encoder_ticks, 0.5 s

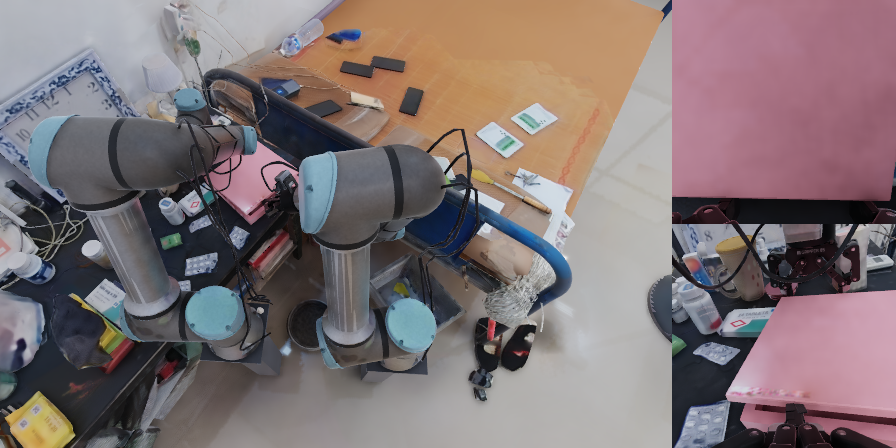R joints 103 -69 143 -197 -50 149, 373 181 69, 26 71 -65, 86 -48 -18, 1. L joints 92 -67 113 -136 -90 -47, 531 377 10, 0 1 -100, -76 65 1, 87. Camera -196 -50 1042, 47 1 -88, 6 -100 2
3220,1260,3676,-188,1476,3745,1,3098,1285,3335,500,1026,1511,87

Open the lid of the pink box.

3218,1250,3679,-183,1479,3742,0,3098,1285,3334,501,1025,1512,88
